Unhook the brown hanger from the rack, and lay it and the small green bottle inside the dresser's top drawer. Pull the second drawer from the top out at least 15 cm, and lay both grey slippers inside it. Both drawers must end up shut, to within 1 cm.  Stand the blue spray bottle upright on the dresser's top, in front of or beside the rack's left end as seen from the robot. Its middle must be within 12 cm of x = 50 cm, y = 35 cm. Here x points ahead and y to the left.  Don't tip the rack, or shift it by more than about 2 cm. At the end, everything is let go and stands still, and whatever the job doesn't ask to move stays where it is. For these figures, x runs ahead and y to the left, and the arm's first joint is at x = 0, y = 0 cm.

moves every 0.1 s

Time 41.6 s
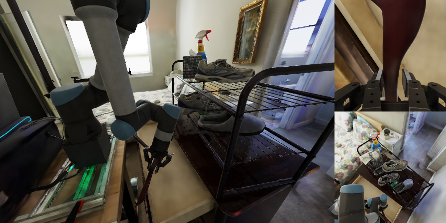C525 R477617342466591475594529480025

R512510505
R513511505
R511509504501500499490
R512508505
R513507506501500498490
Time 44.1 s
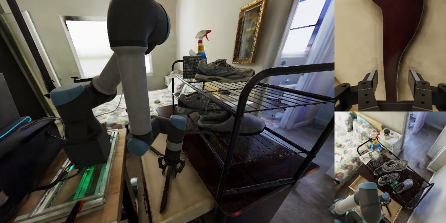C525 R495637348481596481597515482042

hold
hold
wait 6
R495477499500501499506
R491454498499502499506
R487437501497508496505
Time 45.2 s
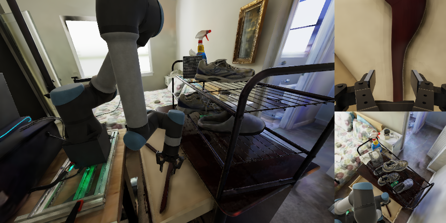C525 R492627348482596480597514480048

R486438505495513494500
R485439508494517492500
R485439509494517491500
R490461505496511494500
R496483502499505497500
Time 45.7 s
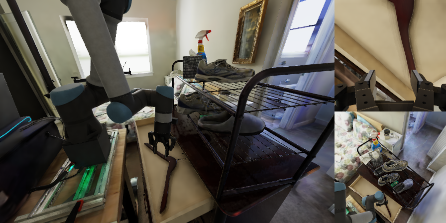C525 R486603351487596476591502459048

hold
hold
hold
hold
R503500501500501498500
R509499504502506493500
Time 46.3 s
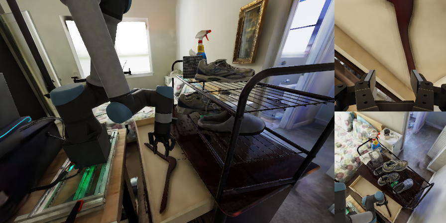C525 R487603351488597477591502458048

R519496509505513486500
R528492513509519479500
R537484517513524473500
R542476518516526469500
R545465520519527467500
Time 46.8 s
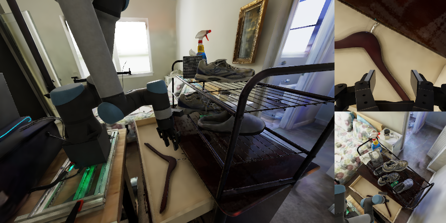C525 R502596358522597494567481429048

R544456520522525467500
R541447521524523467500
R535441520525519469500
R527439520524515472500
R519442519522511476500
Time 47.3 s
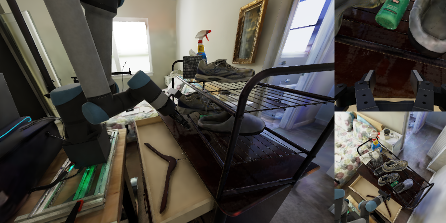C525 R518574367563577512534487407048

R511450518518508481500
R505461514514505486500
R502475509509502492500
R500489504504500496500
R500497501
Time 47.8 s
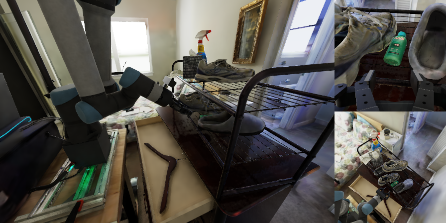C525 R521558373578559521526500403048

hold
hold
hold
R504504501
R509507503
R513510504
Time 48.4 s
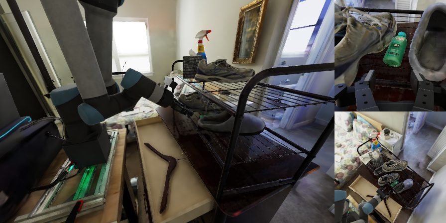C525 R523560373578559521526500403048

R513510504
R513511504
R513511504
R512510504500501500500
R511509504
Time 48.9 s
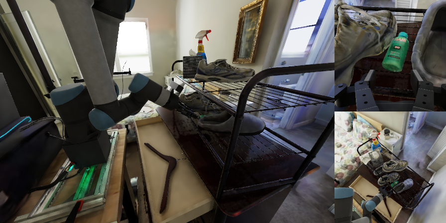C525 R528564375578559520525500403048

R512510504
R511509504
R511509503
R510508503
R511509503
